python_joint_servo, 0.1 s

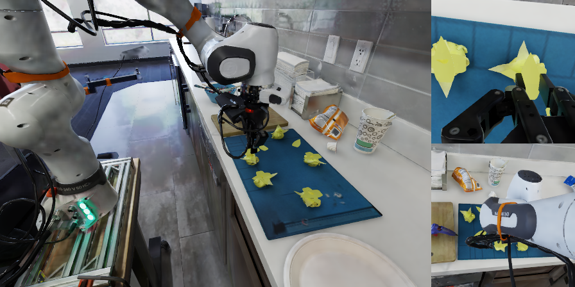R joints -5 5 3 -134 0 140 -7, 513 -16 64, 0 1 -100, -7 100 1, 24. Camera 289 -535 451, 17 82 -55, 97 -22 -4
arm.servo_j([-0.090, 0.088, 0.053, -2.338, 0.005, 2.444, -0.123])
arm.gripper.move(0.024)

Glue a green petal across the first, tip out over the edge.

arm.servo_j([-0.084, 0.106, 0.048, -2.341, -0.010, 2.465, 0.008])
arm.gripper.move(0.000)
